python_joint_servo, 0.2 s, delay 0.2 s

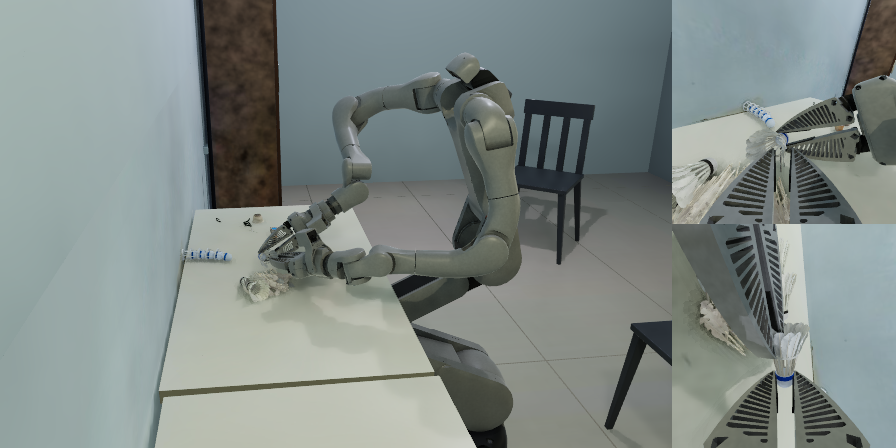R joints 6 -42 -119 -127 51 -60 -54, 564 -61 50, 84 18 -51, 53 -5 85, 20. L joints 81 17 8 -105 -11 17 -41, 531 -8 55, 59 -77 -25, -77 -63 12, 19. Camera 543 1784 816, -10 -93 -34, -99 10 0
right.servo_j([0.100, -0.738, -2.073, -2.222, 0.891, -1.040, -0.944])
right.gripper.move(0.020)
left.servo_j([1.409, 0.302, 0.135, -1.825, -0.191, 0.288, -0.710])
left.gripper.move(0.019)

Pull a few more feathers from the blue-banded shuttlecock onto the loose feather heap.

right.servo_j([0.089, -0.743, -2.059, -2.224, 0.877, -1.051, -0.934])
right.gripper.move(0.000)
left.servo_j([1.405, 0.301, 0.136, -1.830, -0.191, 0.296, -0.708])
left.gripper.move(0.000)
